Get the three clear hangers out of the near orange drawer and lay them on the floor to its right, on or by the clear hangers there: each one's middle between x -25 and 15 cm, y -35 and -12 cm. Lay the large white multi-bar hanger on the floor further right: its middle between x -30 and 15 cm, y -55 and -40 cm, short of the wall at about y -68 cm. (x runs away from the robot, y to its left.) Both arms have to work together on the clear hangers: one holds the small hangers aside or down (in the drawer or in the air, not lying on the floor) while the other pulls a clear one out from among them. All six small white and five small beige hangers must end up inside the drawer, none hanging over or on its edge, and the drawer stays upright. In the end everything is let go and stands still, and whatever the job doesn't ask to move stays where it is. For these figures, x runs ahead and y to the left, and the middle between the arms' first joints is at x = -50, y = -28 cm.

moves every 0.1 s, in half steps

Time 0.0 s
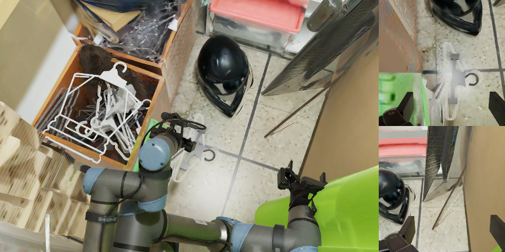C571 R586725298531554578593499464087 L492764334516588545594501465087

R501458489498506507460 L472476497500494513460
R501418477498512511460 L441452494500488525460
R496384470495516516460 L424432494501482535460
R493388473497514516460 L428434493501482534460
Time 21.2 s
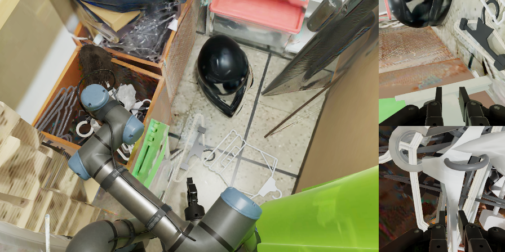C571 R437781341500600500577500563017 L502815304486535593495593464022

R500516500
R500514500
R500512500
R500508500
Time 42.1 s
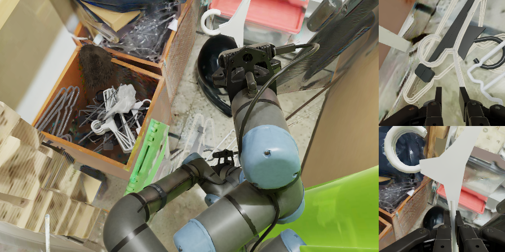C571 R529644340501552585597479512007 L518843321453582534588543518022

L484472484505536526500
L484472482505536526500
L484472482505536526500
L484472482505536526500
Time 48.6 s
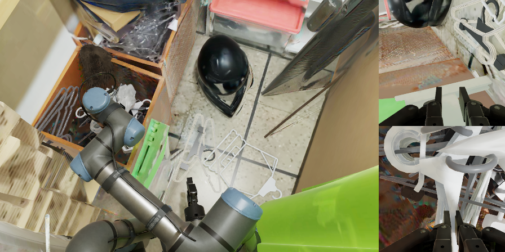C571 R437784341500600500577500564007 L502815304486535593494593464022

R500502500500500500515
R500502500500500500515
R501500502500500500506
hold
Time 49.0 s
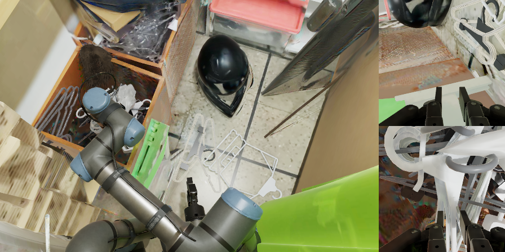C571 R437784341500600500577500564022 L502815304486535593494593464022

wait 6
R500456500
R500410500
R511378501507504502500
R522382501514506504500
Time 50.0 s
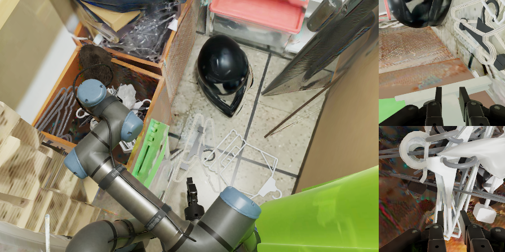C571 R438769341500600502577499563022 L502815304486535593494593464022

R542386499521510506500
R550384498523510507500
R562390496523510505500
R565392497523508505500
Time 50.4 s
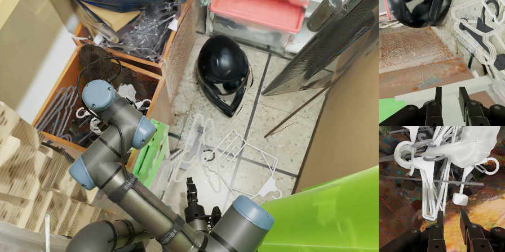C571 R449747341497598518581492558022 L502815304486535593494593464022

R542430499514506504500
R519468500507504502500
hold
hold
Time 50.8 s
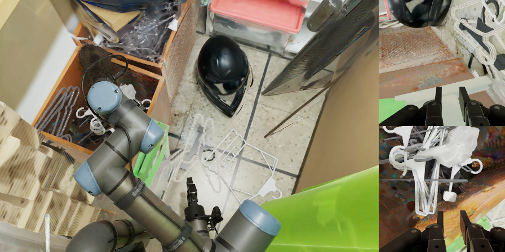C571 R451743341497598521582491556022 L502815304486535593494593464022

hold
hold
hold
hold
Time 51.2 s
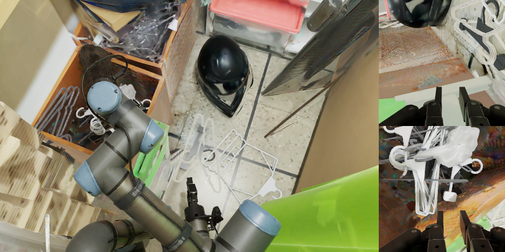C571 R451743341497598521582491556022 L502815304486535593494593464022

hold
hold
hold
hold
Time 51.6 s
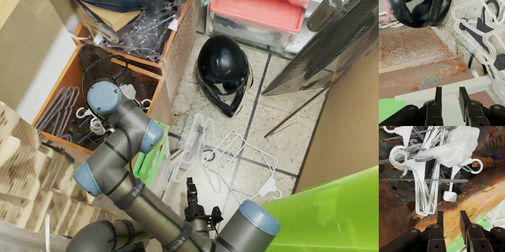C571 R451743341497598521582491556022 L502815304486535593494593464022

hold
hold
hold
hold
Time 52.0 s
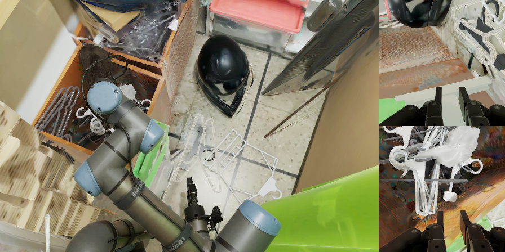C571 R451743341497598521582491556022 L502815304486535593494593464022

done
